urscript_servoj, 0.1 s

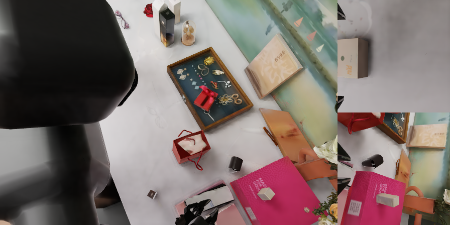R joints 70 -65 -3 -136 -39 -4 -24, 263 -247 203, 80 29 -53, 34 -94 0, 25. L joints 75 84 8 -131 -7 58 -29, 121 466 74, -4 26 -97, -99 -15 0, 102. Camera 150 -193 936, 13 36 -93, 94 -34 0
servoj([1.2294, -1.1283, -0.0496, -2.3745, -0.6836, -0.0694, -0.4142]) # right
rq_move(196) # right
servoj([1.3118, 1.4748, 0.1461, -2.2840, -0.1171, 1.0072, -0.5041]) # left
rq_move(12) # left

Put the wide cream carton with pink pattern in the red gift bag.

servoj([1.2296, -1.1287, -0.0514, -2.3768, -0.6823, -0.0698, -0.4145]) # right
rq_move(194) # right
servoj([1.1665, 1.5029, -0.0144, -2.2436, -0.0500, 0.9829, -0.4417]) # left
rq_move(13) # left
